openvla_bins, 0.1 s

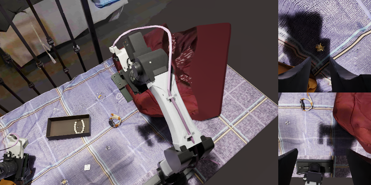R -9 -6 739, -27 15 95, 79 -53 31, 87. L -478 328 855, 7 12 99, 99 11 -9, 32. Camera 958, 0 -52 -86

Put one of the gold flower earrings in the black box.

128 128 128 128 128 128 255 128 128 128 128 128 128 92
